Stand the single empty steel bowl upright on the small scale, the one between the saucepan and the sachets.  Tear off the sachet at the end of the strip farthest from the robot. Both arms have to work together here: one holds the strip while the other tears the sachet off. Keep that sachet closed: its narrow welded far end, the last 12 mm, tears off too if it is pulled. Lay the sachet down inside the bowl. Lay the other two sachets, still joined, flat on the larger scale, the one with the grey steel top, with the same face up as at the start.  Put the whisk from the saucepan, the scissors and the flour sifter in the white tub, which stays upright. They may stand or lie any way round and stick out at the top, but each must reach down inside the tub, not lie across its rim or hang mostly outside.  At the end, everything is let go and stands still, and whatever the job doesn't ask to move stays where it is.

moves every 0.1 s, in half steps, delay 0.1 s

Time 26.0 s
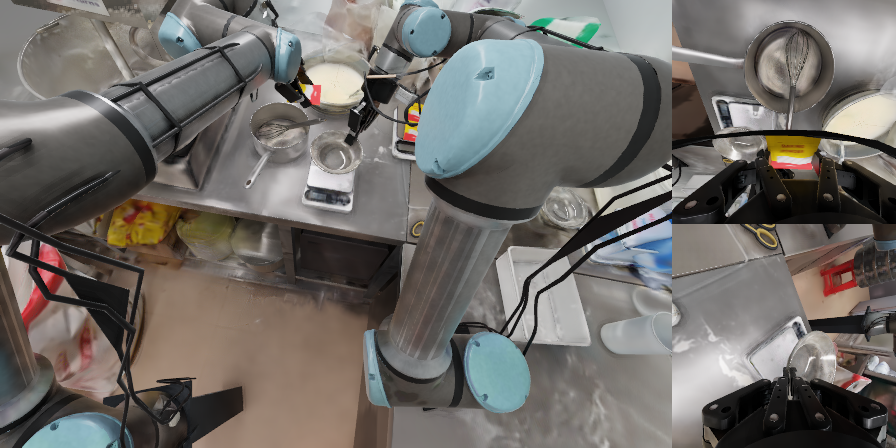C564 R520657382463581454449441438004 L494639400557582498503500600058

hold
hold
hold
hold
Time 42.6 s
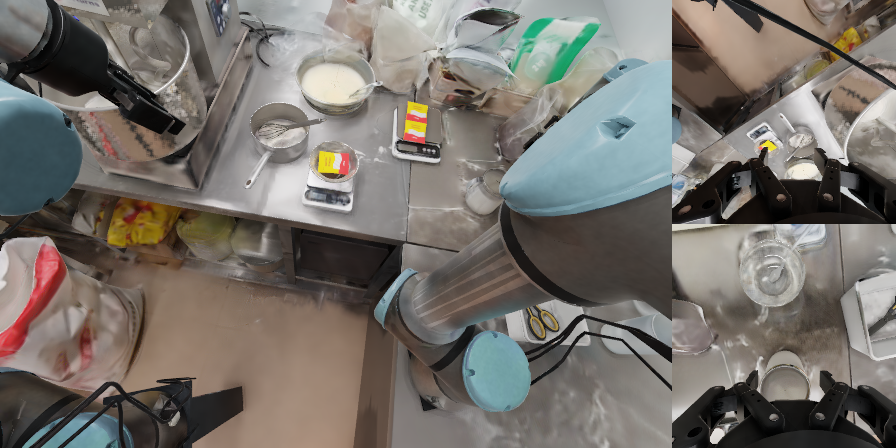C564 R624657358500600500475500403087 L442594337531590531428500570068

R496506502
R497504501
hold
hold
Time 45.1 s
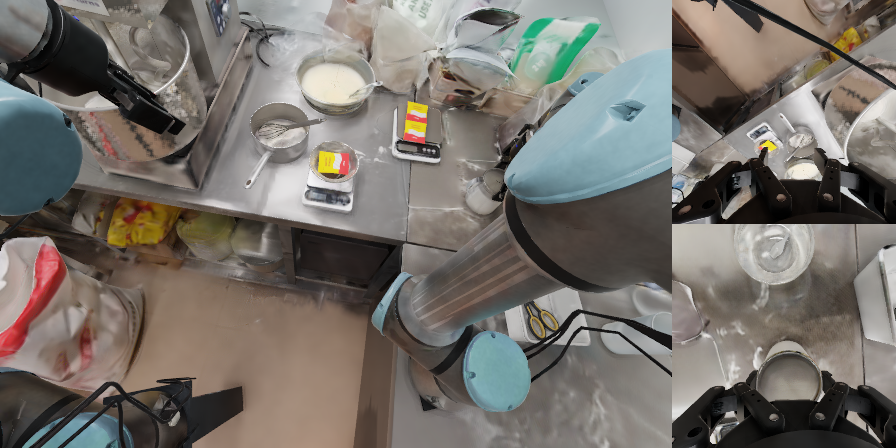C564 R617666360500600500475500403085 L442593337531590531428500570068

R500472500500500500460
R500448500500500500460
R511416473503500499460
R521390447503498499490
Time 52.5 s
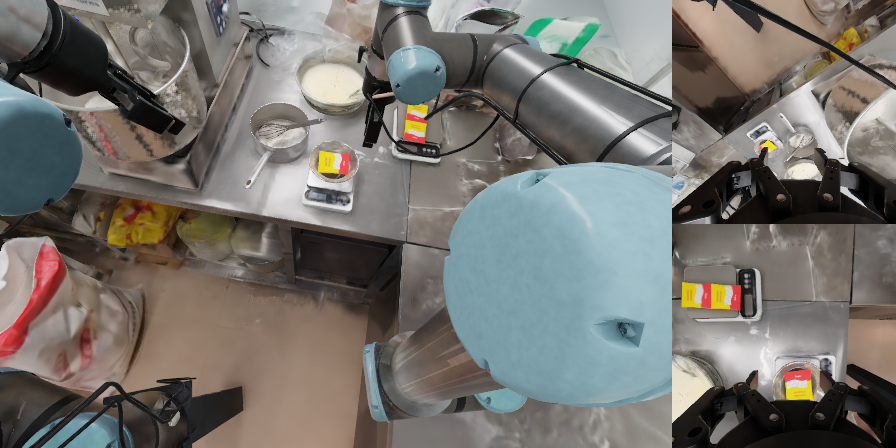C564 R523644383500600500487500401087 L442593337531590531428500570068

R316526617
R336548605498498499500
R382568572
R420580548
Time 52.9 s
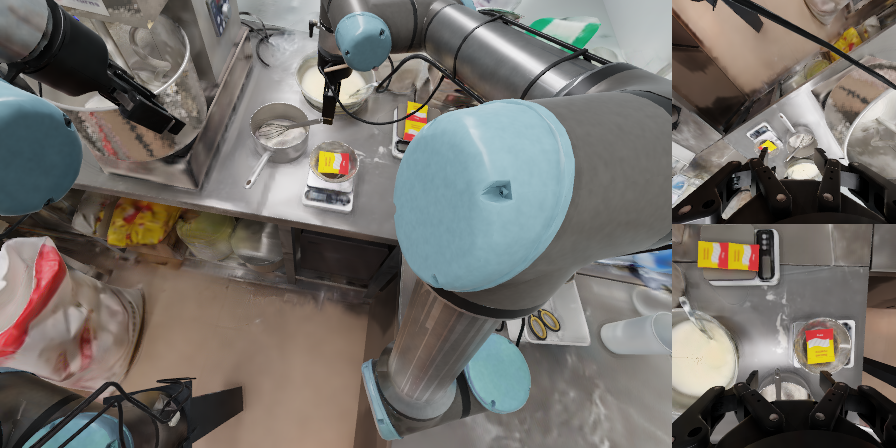C564 R504646396499600500487500401087 L442593337531590531428500570068

R453566527
R474546514
R487528506
R493516503
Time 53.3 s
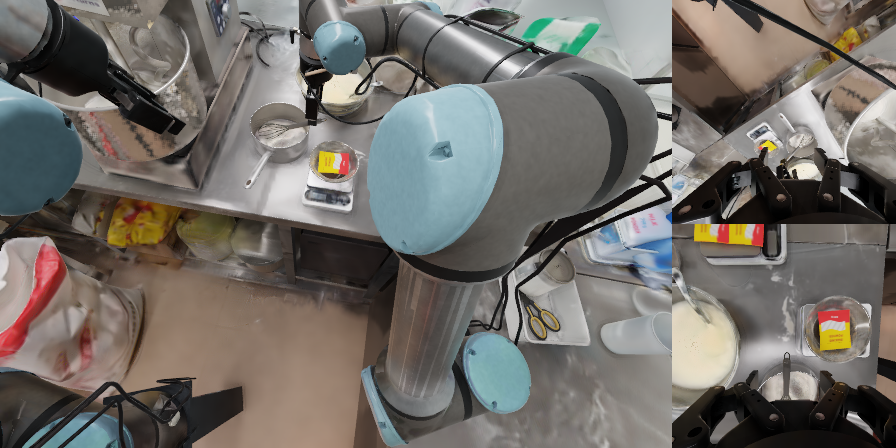C564 R497653400500600500488500401087 L442593337531590531428500570068

R496510502
R497506501
R497504501
hold
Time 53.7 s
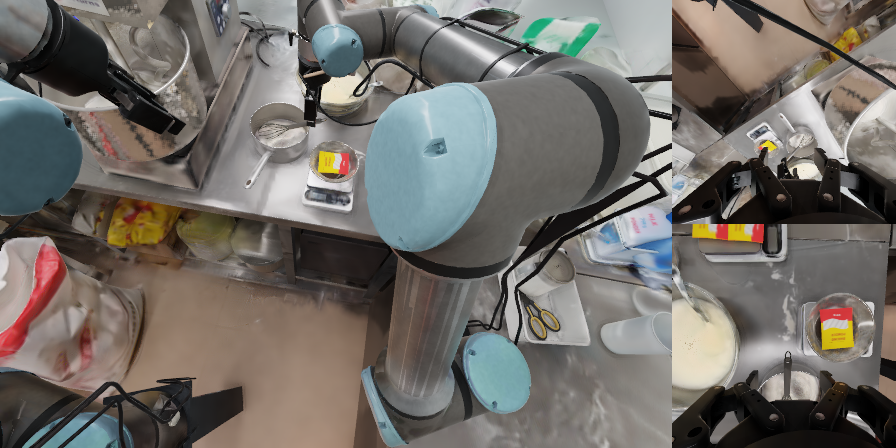C564 R497655400500600500488500401087 L442593337531590531428500570068

hold
hold
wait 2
R500516500500500500460
R500532500500500500460
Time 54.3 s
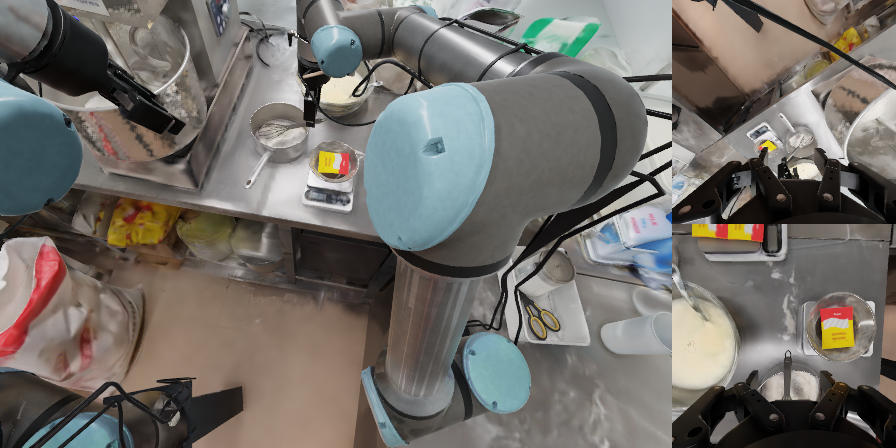C564 R496655400500600500488500401087 L442593337531590531428500570068

R500544500500500500460
R501552498
R501542498500500500465
R501530498500500500478
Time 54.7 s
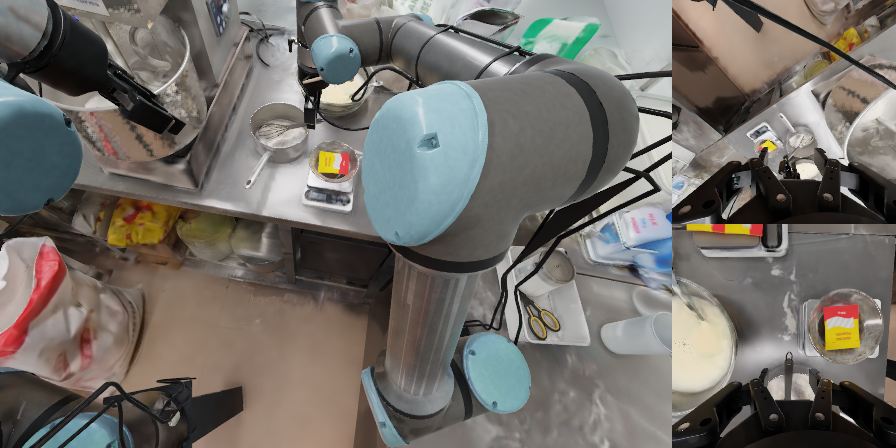C564 R496659401500600500488500401055 L442593337531590531428500570068

R501518498500500500492
R501510498500500500493
R501506498
hold
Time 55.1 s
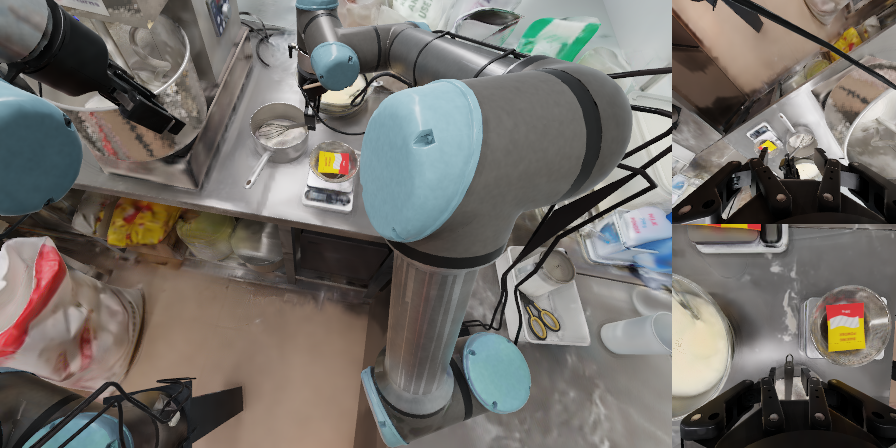C564 R496662401500600500488500401040 L442593337531590531428500570068

hold
hold
hold
hold
R502498501500500500460
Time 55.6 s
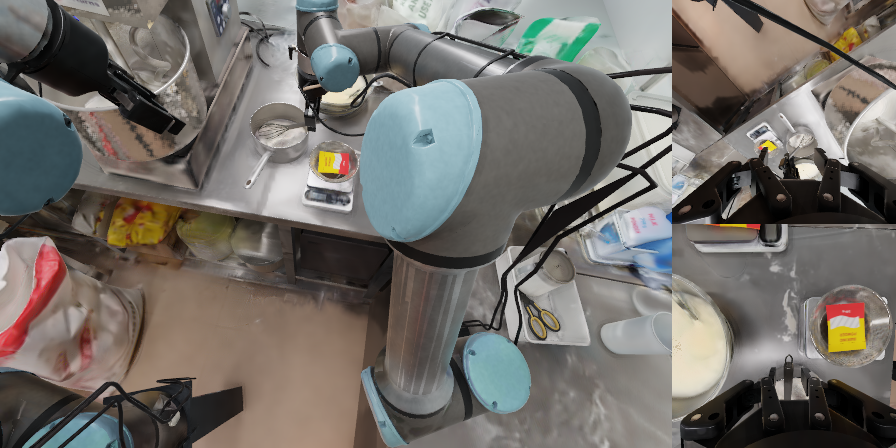C564 R496662400500600500488500401040 L442593337531590531428500570068

R502498501500500500460
R502498501500500500460
R499498502
R499498502500500500472
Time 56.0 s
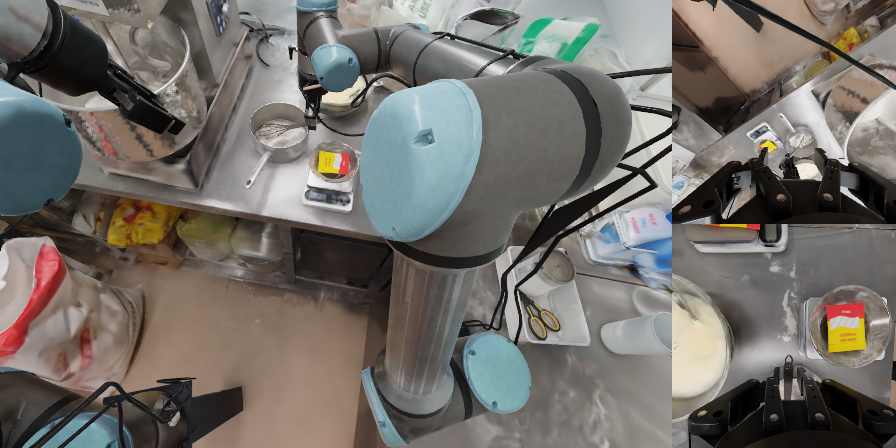C564 R496662400500600500488500401014 L442593337531590531428500570068

R499498502500500500486
R502472501500500500492
R503444499500500500492
R511400498500500500492
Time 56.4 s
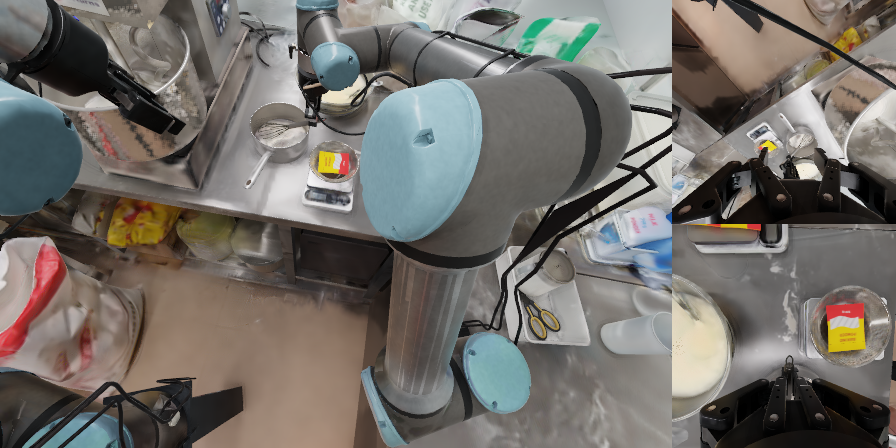C564 R496661400500600500488500401008 L442593337531590531428500570068

R519360496
R553354471
R586360444502502501492
R623400409
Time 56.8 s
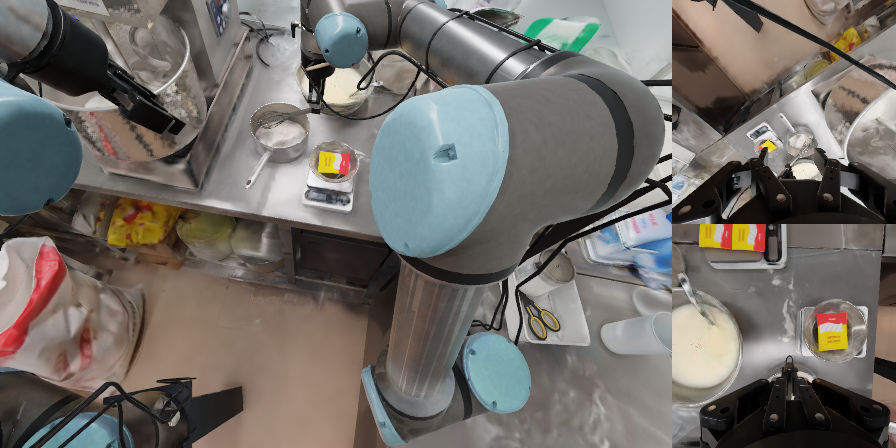C564 R499648400500600500488500401008 L442593337531590531428500570068

R653438383500504500492
R671468364
R682486354500504500492
R687496351
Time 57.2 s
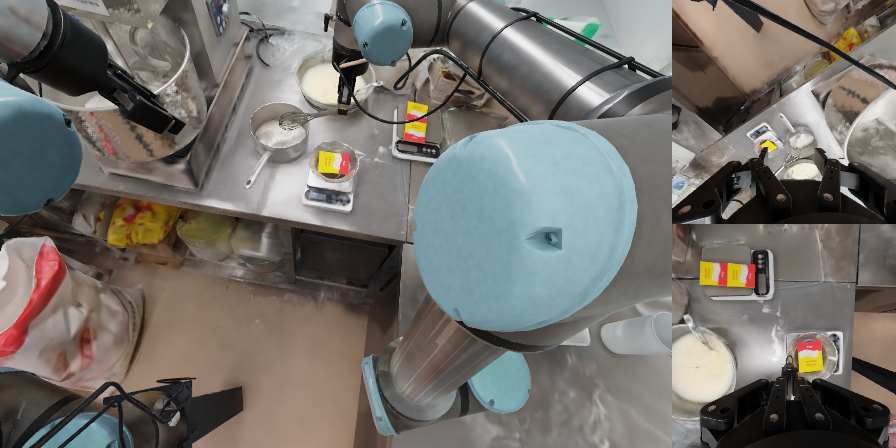C564 R519638385500600500486500401008 L442593337531590531428500570068

R689502347500504500492
R690504346500506500492
R688506344
R688506344
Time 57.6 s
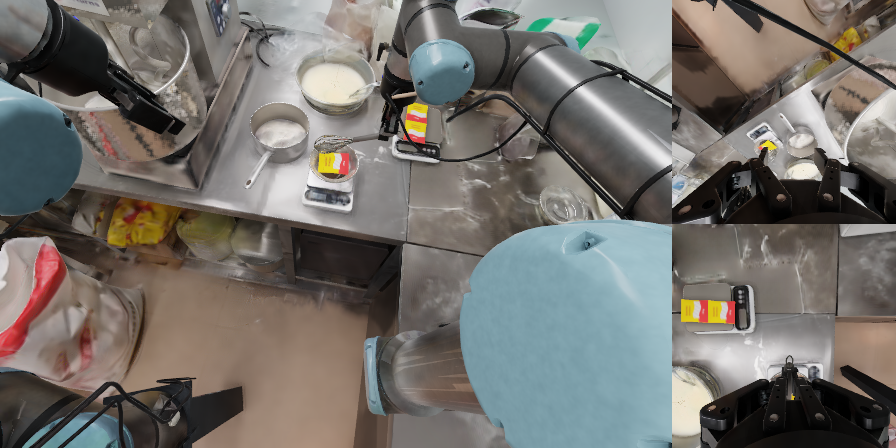C564 R539637369500600500485500401008 L442593337531590531428500570068

R688506344502504501492
R688506344500504500492
R688508344500506500492
R687508343
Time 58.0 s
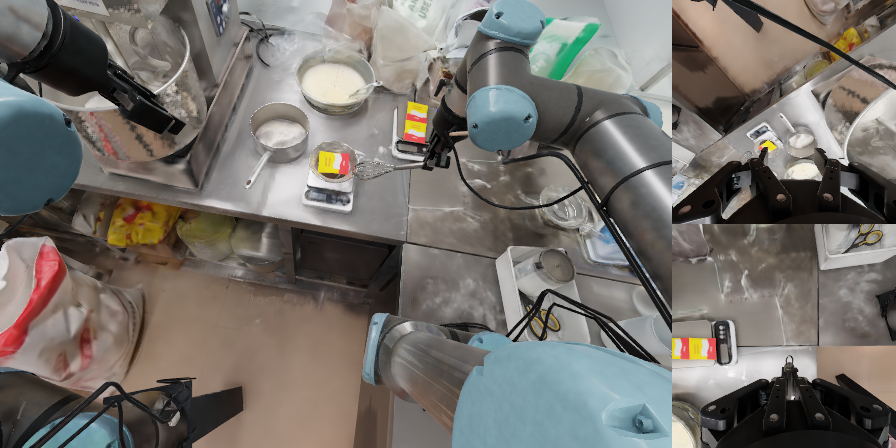C564 R566638349500600500483500401008 L442593337531590531428500570068

R687508343
R686508345500504500492
R686508345
R686506345500506500492
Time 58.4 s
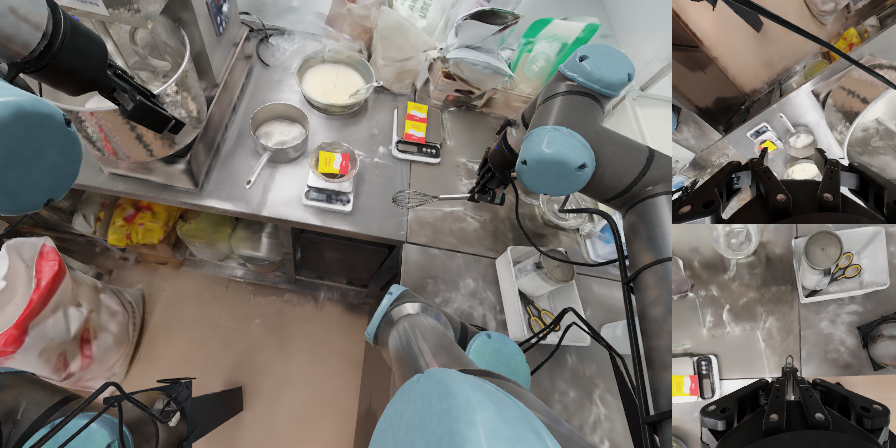C564 R589638331500600500481500402008 L442593337531590531428500570068

R686506345
R686506345
R686506345500504500492
R687506343500504500492
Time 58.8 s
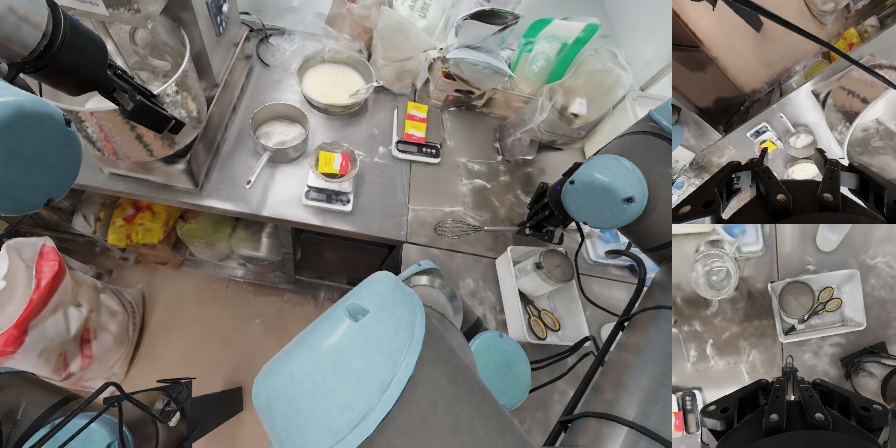C564 R610638315500600500479500402008 L442593337531590531428500570068

R687506343500506500492
R687506343
R686506345
R672504358500504500492
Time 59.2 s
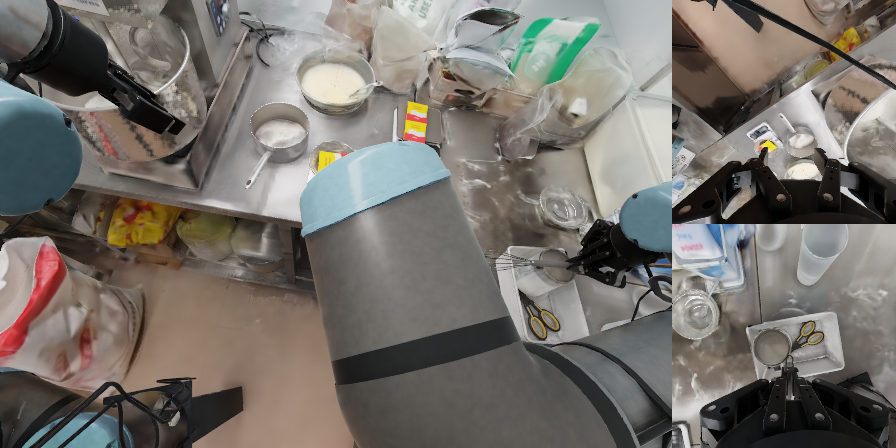C564 R632639296500600500477500403008 L442593337531590531428500570068

R657504369
R625504396
R598502419
R563502446
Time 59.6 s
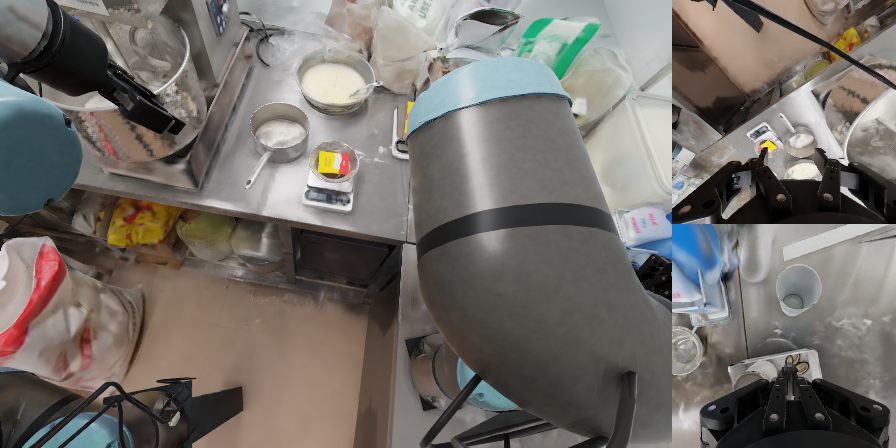C564 R652639281500600500476500403008 L442593337531590531428500570068

R538502468
R521502483
R510502492
R505500496
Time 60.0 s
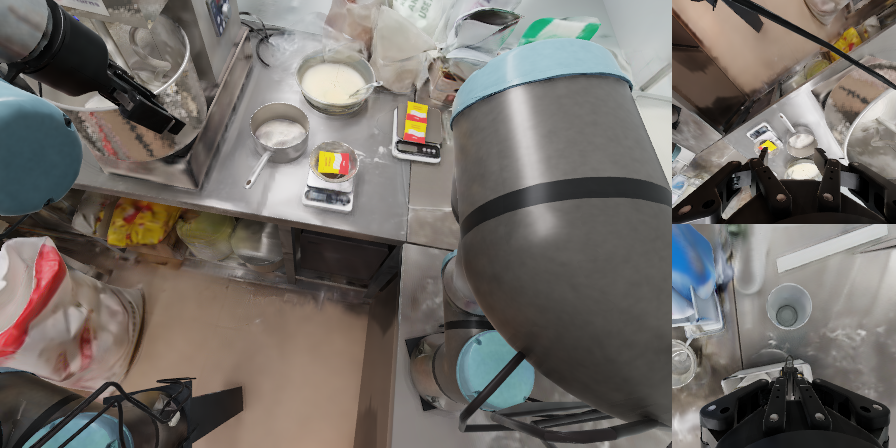C564 R657640276500600500476500403008 L442593337531590531428500570068

hold
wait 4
R499528502
R499556502
R497584501
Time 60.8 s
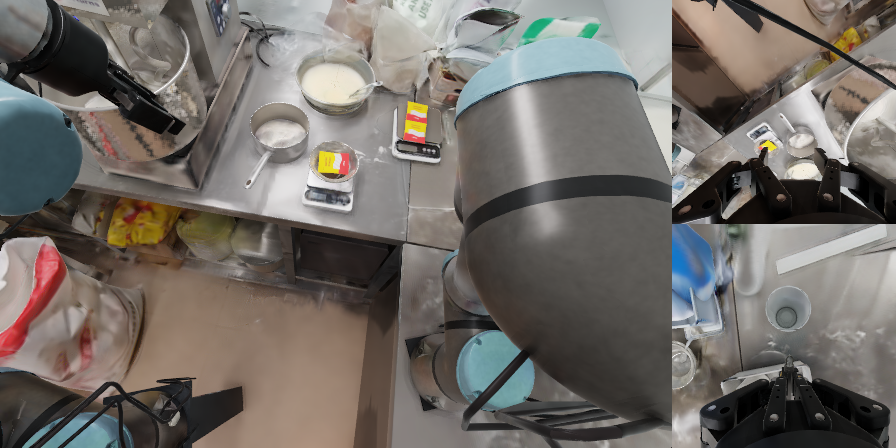C564 R658640275500600500476500403008 L442593337531590531428500570068

R497600501502502501492
R497596501
R497588501
R497578501
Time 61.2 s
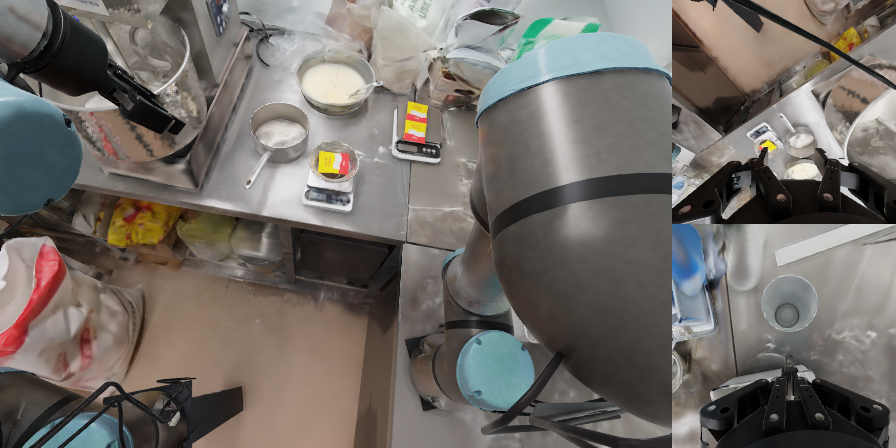C564 R658651275500600500475500403008 L442593337531590531428500570068

R497570501
R497550501
R497534501
R497520501
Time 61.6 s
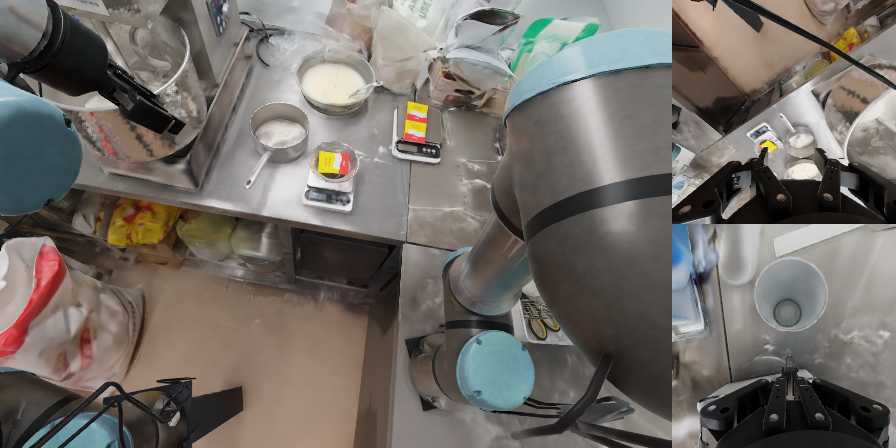C564 R658659275500600500475500403008 L442593337531590531428500570068

R497510501
R497506501
R497504501
hold
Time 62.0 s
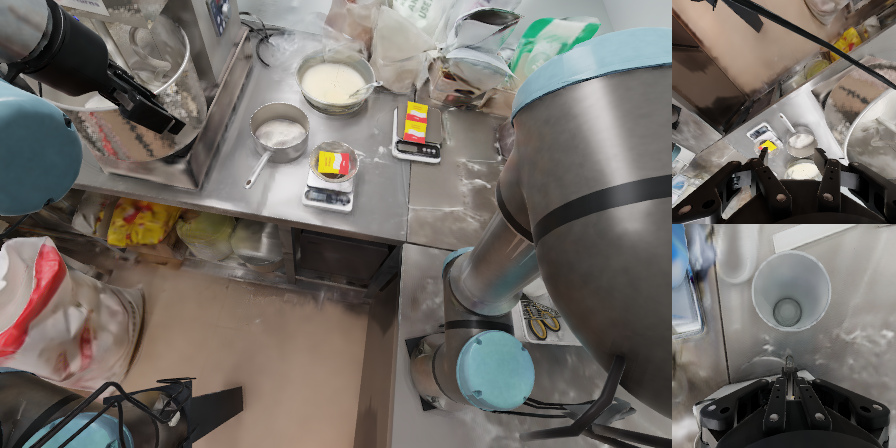C564 R658661275500600500475500403008 L442593337531590531428500570068

hold
hold
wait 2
R502498501500500500532
R503498499500500500532
